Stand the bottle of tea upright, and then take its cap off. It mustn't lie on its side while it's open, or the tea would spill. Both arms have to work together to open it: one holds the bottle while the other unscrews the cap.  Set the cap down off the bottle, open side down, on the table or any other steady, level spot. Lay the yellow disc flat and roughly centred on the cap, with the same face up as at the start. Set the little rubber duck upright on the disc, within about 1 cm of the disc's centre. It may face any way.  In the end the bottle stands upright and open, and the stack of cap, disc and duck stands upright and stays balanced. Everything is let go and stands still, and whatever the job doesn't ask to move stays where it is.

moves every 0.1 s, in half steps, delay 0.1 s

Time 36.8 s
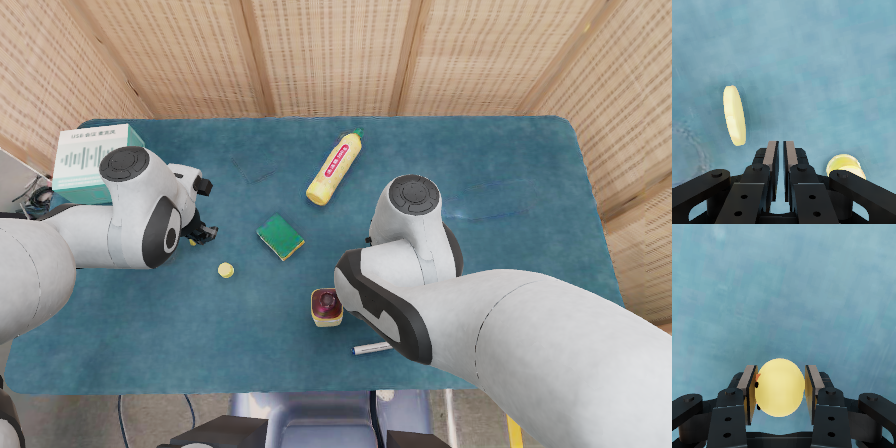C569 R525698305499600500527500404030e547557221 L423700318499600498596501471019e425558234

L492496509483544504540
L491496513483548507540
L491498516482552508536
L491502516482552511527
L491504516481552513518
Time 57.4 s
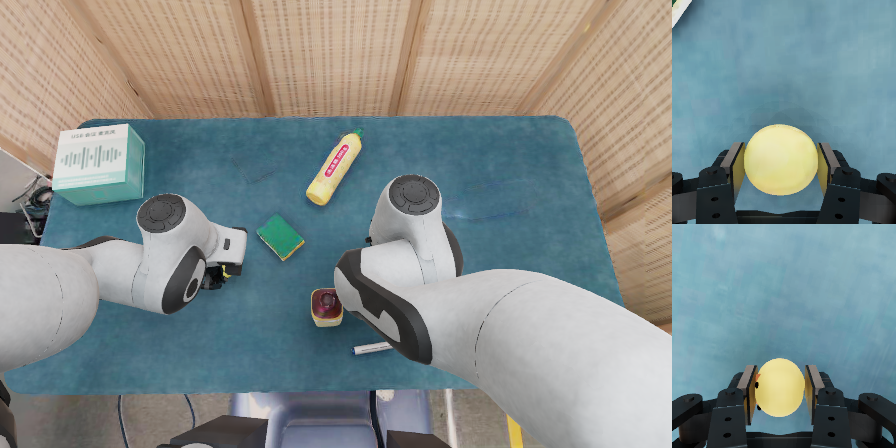C569 R525698305499600500527500404030e546557222 L436710304500600500493500400045e424558234

R451498513500494500490 L500504500500500500521
R426498520500490500490 L501502499500500500521
R409498524499488499490 L501500499500500500513
R407500524499490499490
R407500524500490497490 L499482499
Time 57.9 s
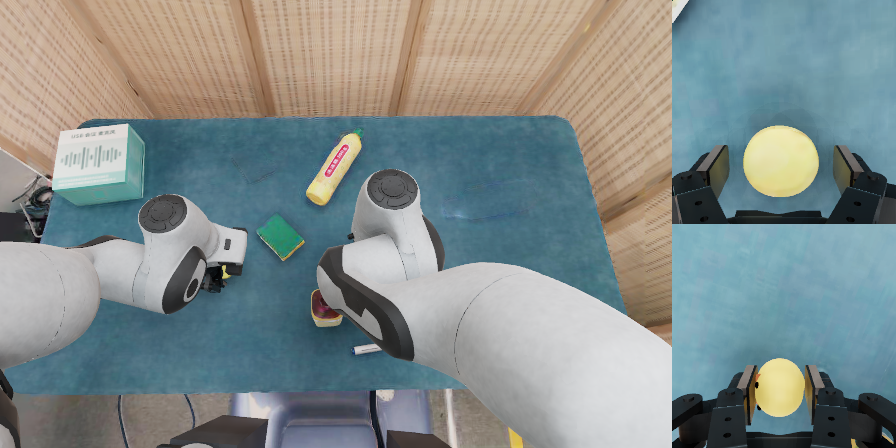C569 R511697308497600500534501406030e543559224 L436711304500600500493500400066e424558235

R409500521500490497490 L496466499
R412500521500490494490 L494450498
R410500517500490494490 L476434494
R409500513501488496490 L454420489
R409502510501488496490 L435416486
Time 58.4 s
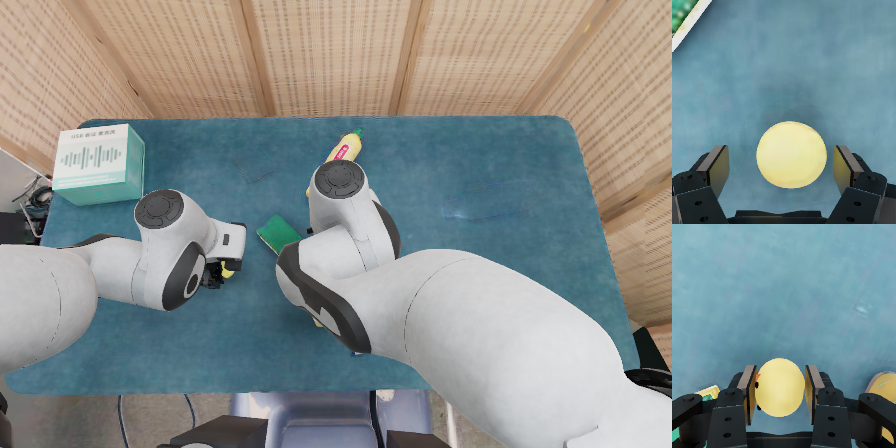C569 R495696310497600499540501408030e538562227 L435705306501600502494502400066e425556231

R409502503501488496490 L418422481
R411500498500490494490 L411432477
R412500497501490496490 L411444474496504499500
R412498494501490496490 L408452472496504499500
R412498491502488494490 L406458473496504499500
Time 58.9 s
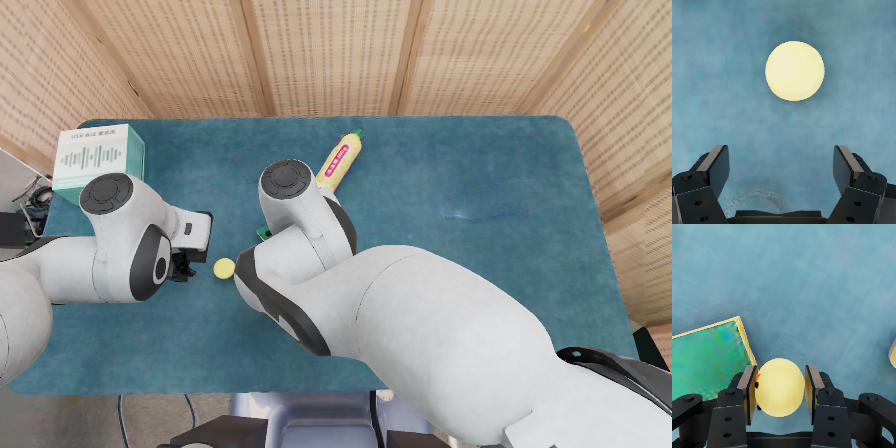C569 R476696309497600499547501412030e533565230 L419695307500600502495502400066e425553222

R413500487502488494490 L408460477496504499500
R411500486502490494490 L408460480496504499500
R411500486501490496490 L408460483497504497500
R413500487501490496490 L411460483496504496500
R411500488502490494490 L413460484496504496500
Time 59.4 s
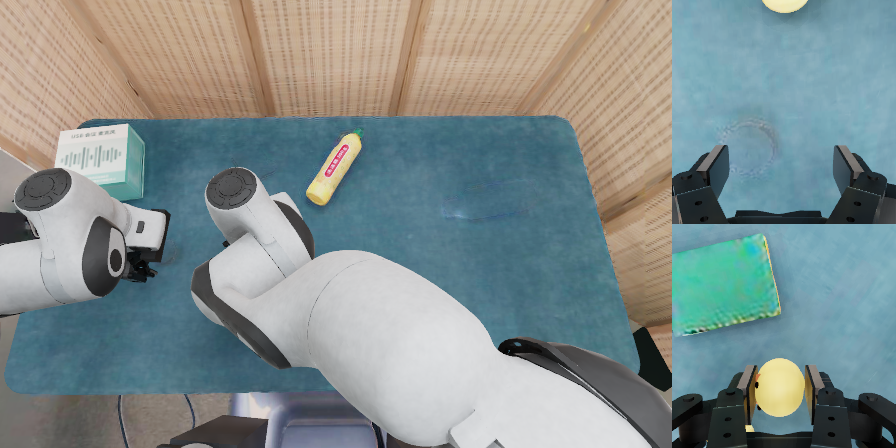C569 R459695304497600498554500416030e526568231 L400690306498600502495501400066e423552219

R411500488502490494490 L414462485496506496500
R411500488504488496490 L418462487497506495500
R413502490504490496490 L433466486497506495500
R423502493504490496490 L448472486497504495500
R435504495502492494490 L465478488497504495500
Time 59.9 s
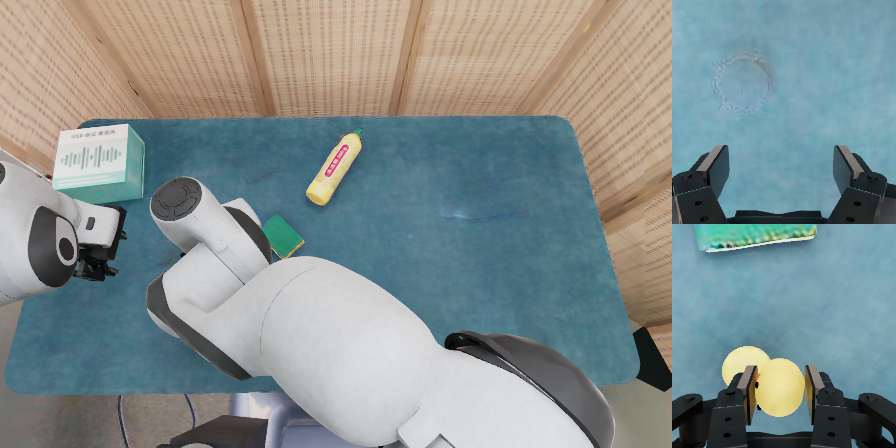C569 R441695300497600498561500421030e520573232 L384685305498600501495501400066e420552218

R448504499502494494490 L478482489497504495500
R459504501504496496490 L484484488497504495500
R468508503504498496490 L491488489497504495500
R476510503504498496490 L496490489497506495500
R480510504504498496490 L501492487497506495500
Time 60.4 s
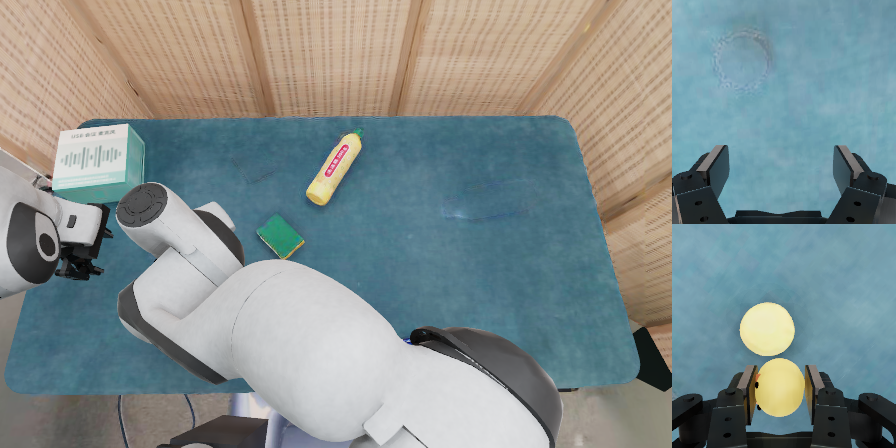C569 R433695298497600498564500423030e516576233 L380683305497600501495501400066e420552217

R483510504504498496490 L503494487497506495500
R485510502504498496490 L503494487497504495500
R485510502504498496490 L503494487497504495500
R487508502504498496490 L504492490498504496500
R492504503504498496490 L502492494
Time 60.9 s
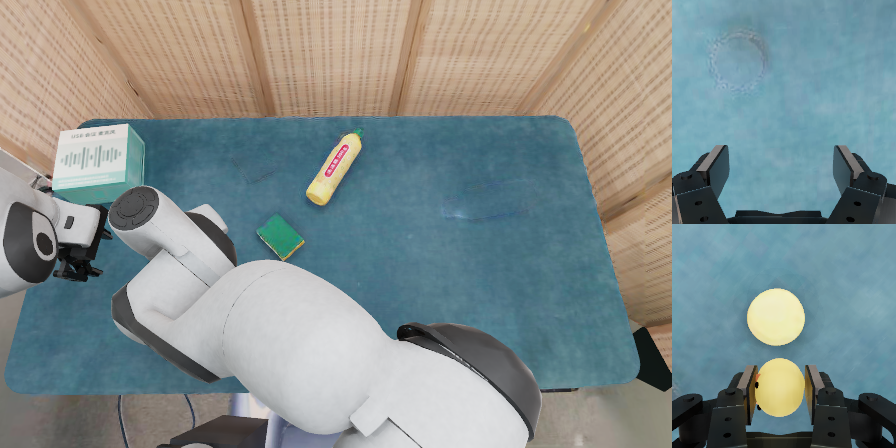C569 R429697298497600497565500424030e514578234 L380684304499600500493500400066e420552217

R496502504504500496490 L505492497
R500500506504500496490 L505494497
R502500504504500496490 L504494498
R502500504504500496490 L503498497
R502500504504500496490
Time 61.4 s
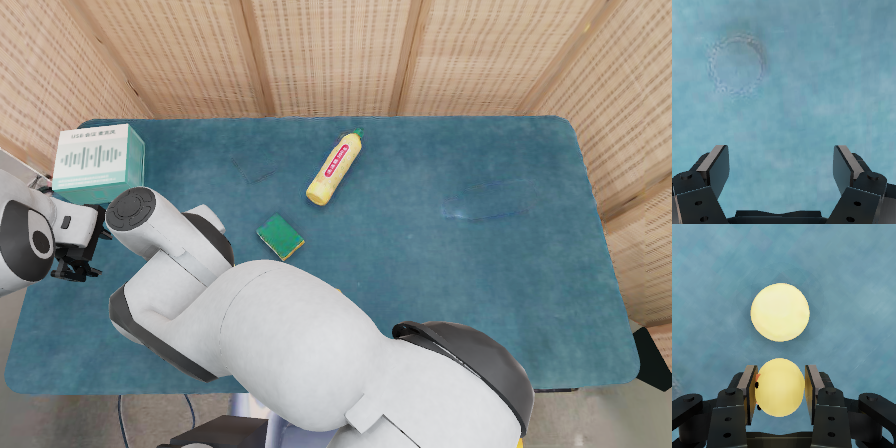C569 R429697298497600498566500425030e513579235 L381682304500600500492500400066e420551217

R502500504504500496490 L500502497
L501502496
L501502496
L501502496
hold
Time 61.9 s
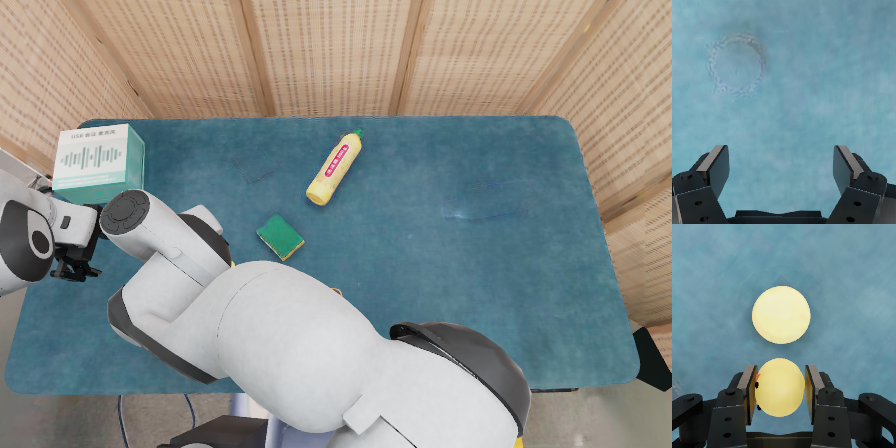C569 R429697298499600499566500425030e513579234 L381682304500600500492500400066e420551216

hold
hold
hold
hold
hold
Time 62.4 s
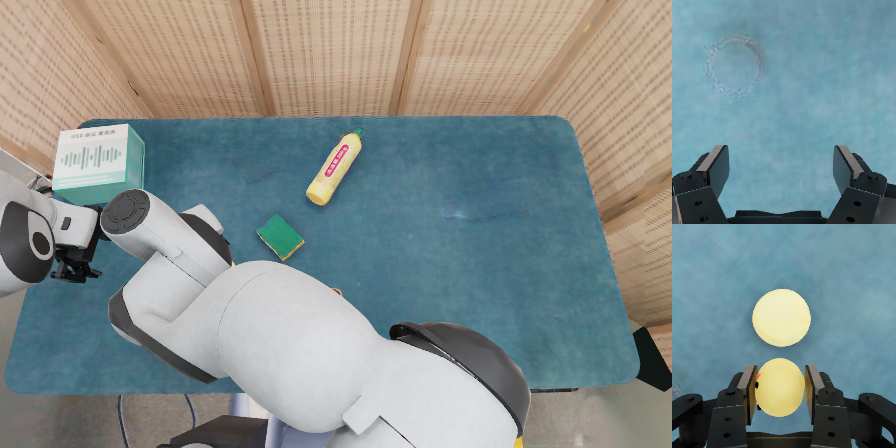C569 R429698299499600499566500424030e513580235 L381682303500600500492500400066e420551216

R513510509
R525520523
R536534532
R542542537
R530544529
R518540522500496506490
R505526512500496506490
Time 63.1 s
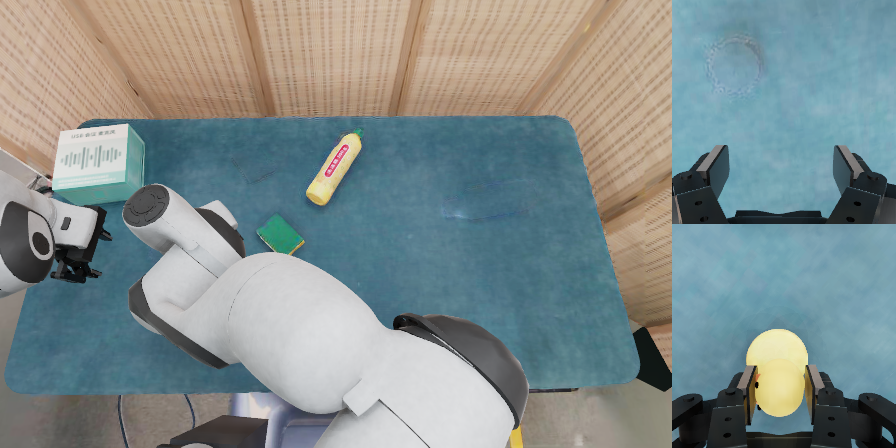C569 R436705304502600499563498423030e513582237 L381682303500600500492500400066e420551216

R498514506500494506490
R495504503500494506490
R495498506500494506490
R495498506500494506490
R495500503500494506490
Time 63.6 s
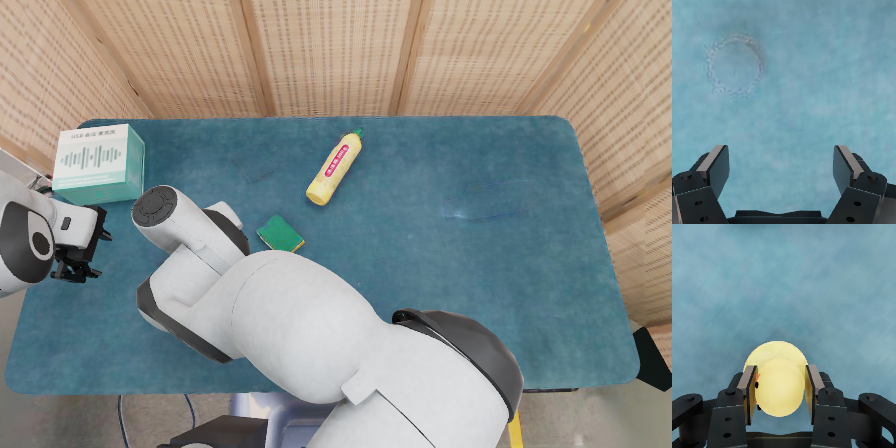C569 R436706304502600499564498423030e513583238 L381682304500600500492500400066e420551216

R496500502500496506490
hold
hold
R503502497
R502506494
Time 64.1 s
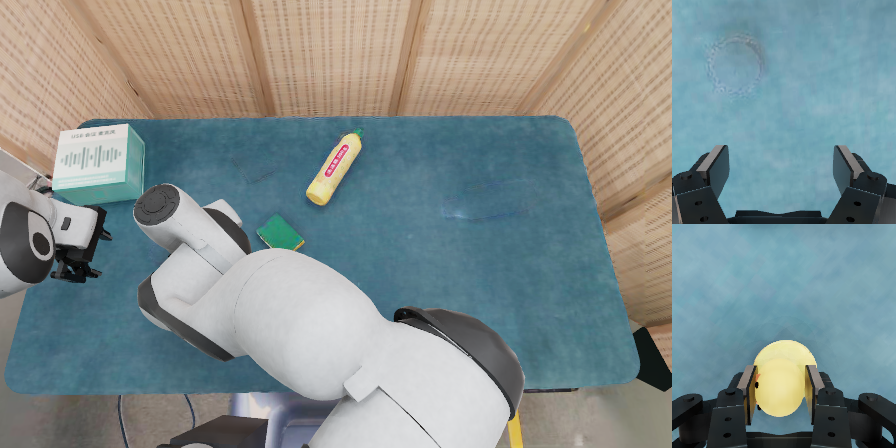C569 R435706305499600500565500424030e513583238 L381682304500600500492500400066e420551216

R502510494
R502508494500500500530
R502506494500500500530
R501502496500500500530
R503500497500500500523
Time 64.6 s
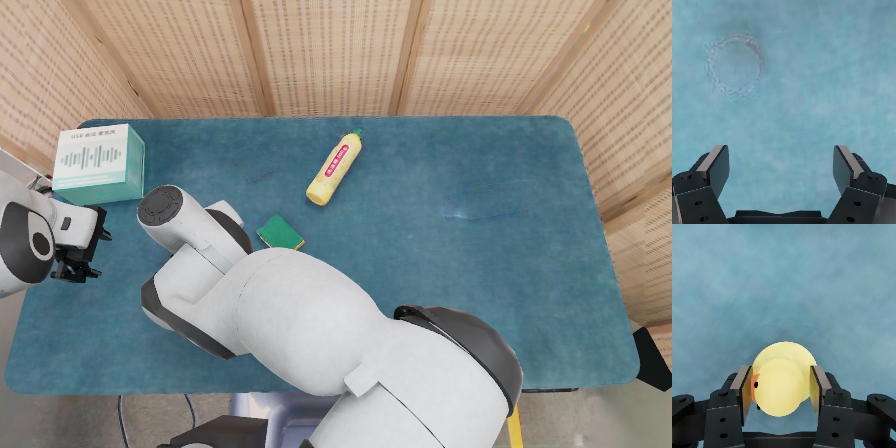C569 R435707305499600499565500424045e513584239 L381682304500600500492500400066e420551216

R503498497500500500514
R503498497500500500506
R504498496
R504498496
R503498497
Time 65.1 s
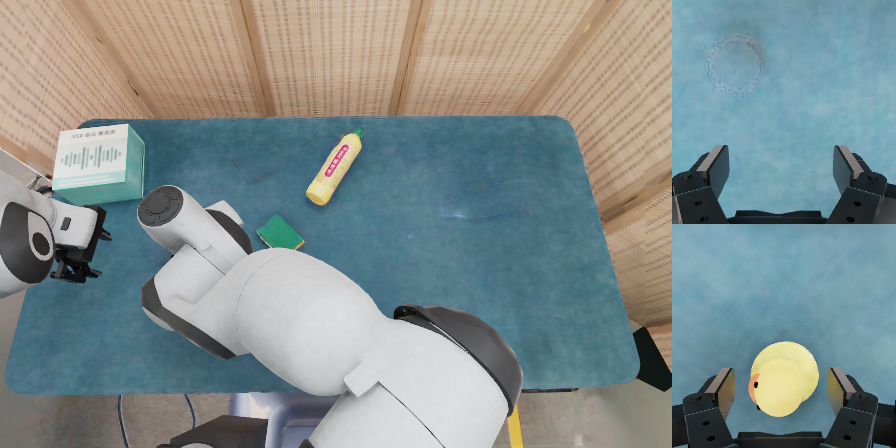C569 R435707305499600499566500424060e514584239 L381682304500600500492500400066e420551216

R503496497
R501496499
R501496499
R501496499
R501496499
R501496499
R501470499500500500525
R501446499500500500525
R501404499499500499522
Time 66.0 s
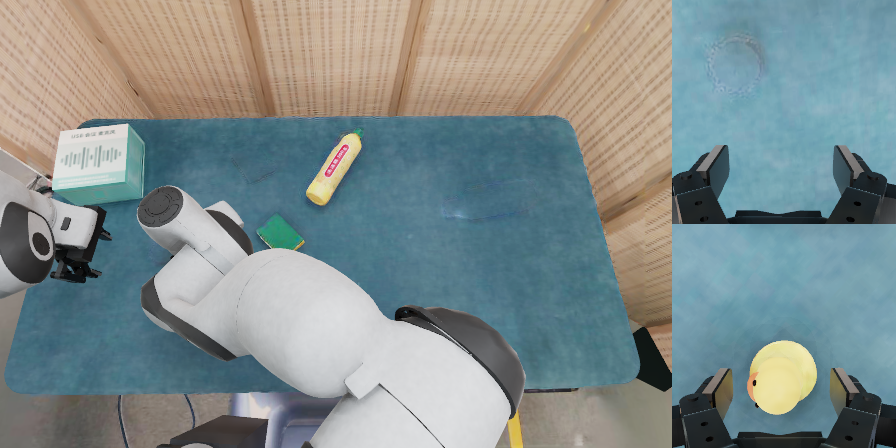C569 R435703305498600500566502425075e515580237 L381682304500600500492500400066e420551216

R504370496497500497514
R507366493497500497506
R507376493
R507422493
R505464491
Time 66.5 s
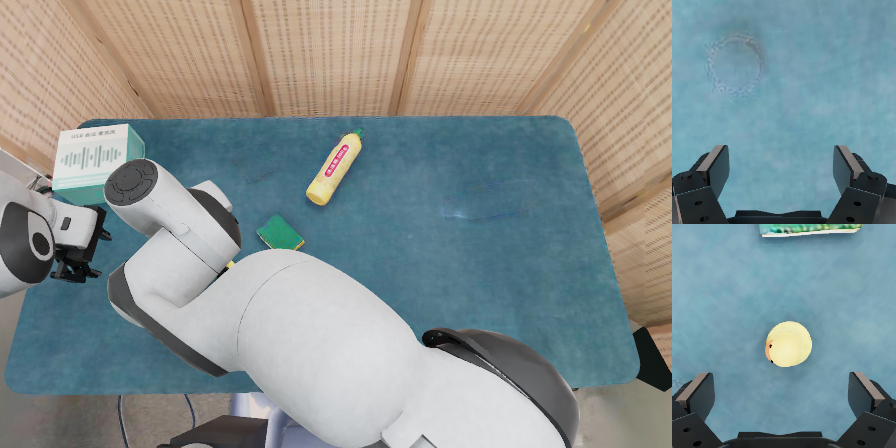C569 R435682305498600502566503425084e518574232 L381682304500600500492500400066e420551216

R504496493494500498500
R504512493494500498500
R501510496
R497506500
R495500503
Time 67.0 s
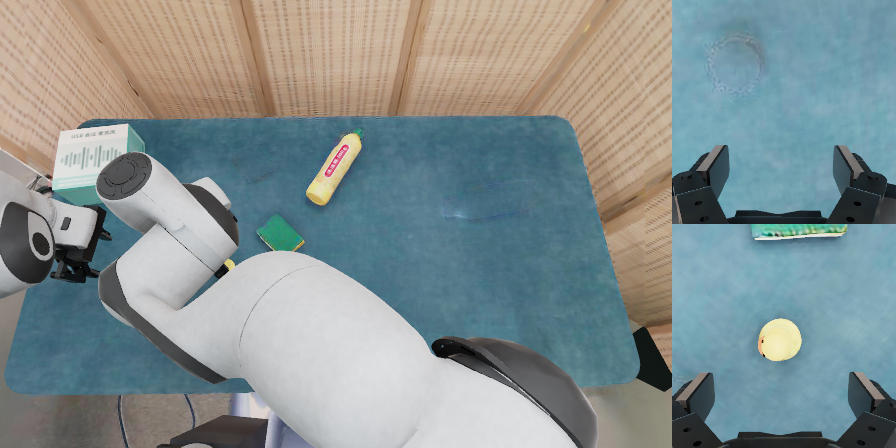C569 R436682304499600500566500425084e519572231 L381682304500600500492500400066e420551216

R493498505
R493496505
R495496506
R495498506
R496498504
R497500503
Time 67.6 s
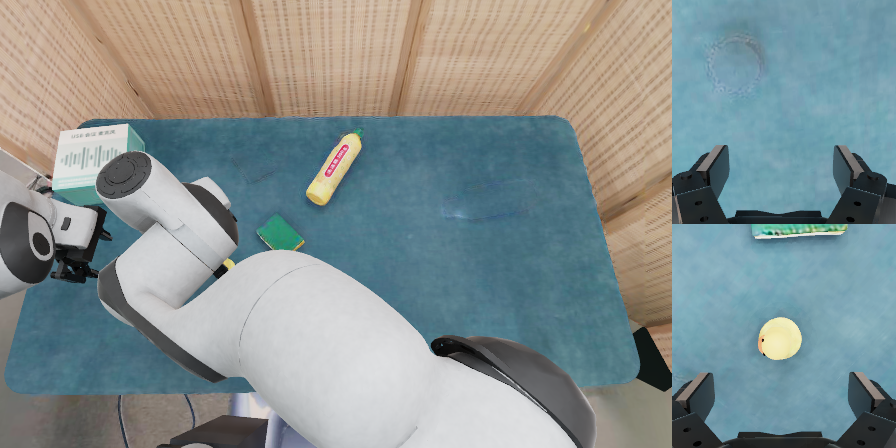C569 R436681304499600499566500425084e519572231 L381683303500600500492500400066e420551216

hold
hold
hold
hold
hold
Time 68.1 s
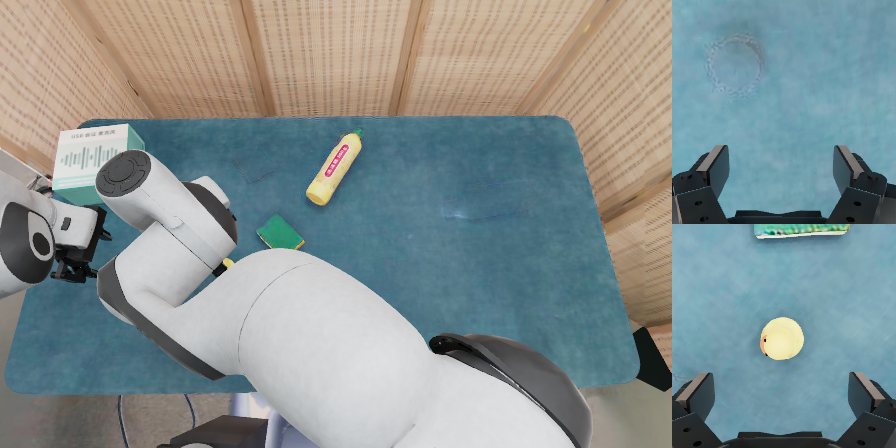C569 R436682304499600499566500425084e519573232 L381683304500600500492500400066e420551216

hold
hold
hold
hold
hold
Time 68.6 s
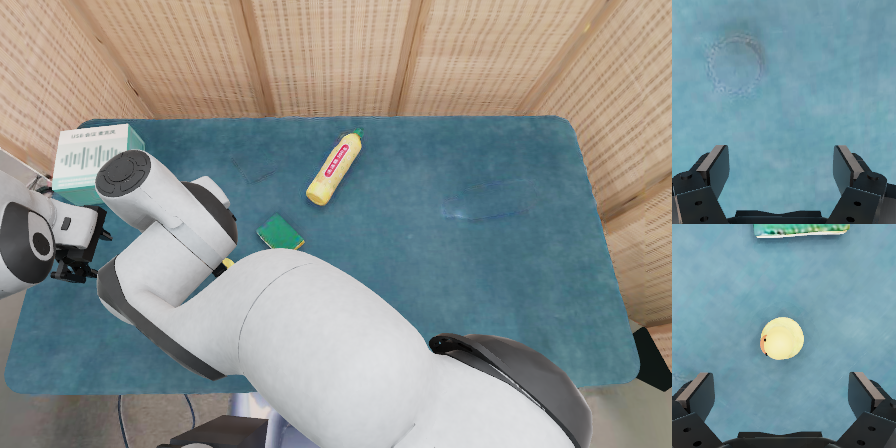C569 R436682304499600499566500425084e519573232 L381683304500600500492500400066e420551216

hold
hold
hold
hold
hold
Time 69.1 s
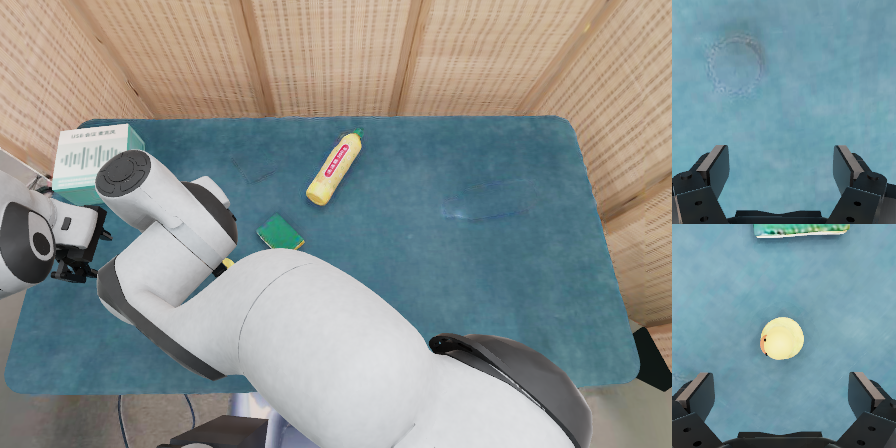C569 R436682304499600499566500425084e519573232 L381683304500600500492500400066e420551216

done
